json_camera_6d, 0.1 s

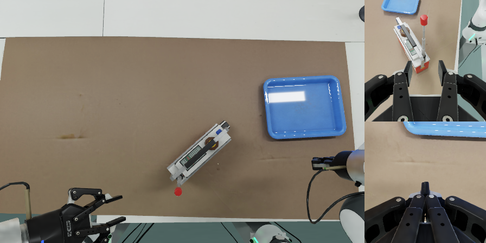R 433 127 633, 0 11 99, 100 -9 1, 0. L -144 195 440, 71 -4 70, 20 97 -14, 44. Camera 867, 0 -11 -99
{"right": {"position": [0.433, 0.127, 0.633], "rotation": [-0.093, -0.990, 0.109, 0.996, -0.093, 0.007], "gripper": 0.000}, "left": {"position": [-0.144, 0.195, 0.440], "rotation": [0.671, -0.240, -0.702, 0.196, 0.970, -0.144], "gripper": 0.044}}

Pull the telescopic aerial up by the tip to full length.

{"right": {"position": [0.433, 0.127, 0.633], "rotation": [-0.094, -0.990, 0.109, 0.996, -0.094, 0.007], "gripper": 0.000}, "left": {"position": [-0.164, 0.196, 0.443], "rotation": [0.689, -0.212, -0.693, 0.198, 0.975, -0.102], "gripper": 0.044}}
